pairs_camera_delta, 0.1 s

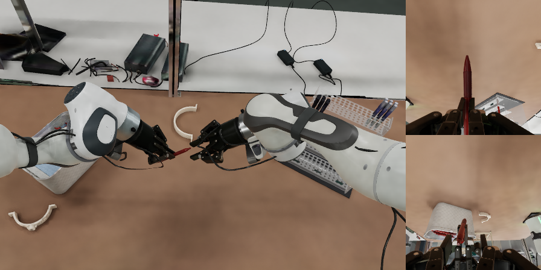R -25 48 934, -81 38 45, 6 81 -58, 43. L -101 60 967, 56 45 69, -5 -82 57, 8. Camera 1097, 9 -57 -82

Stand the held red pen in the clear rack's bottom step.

R: position x=-9 y=-7 z=+6 rotation rx=+0.9 ry=-0.5 rz=+0.3 grip=+1 | L: position x=+4 y=-2 z=-1 rotation rx=+0.2 ry=-0.1 rz=-0.7 grip=-8
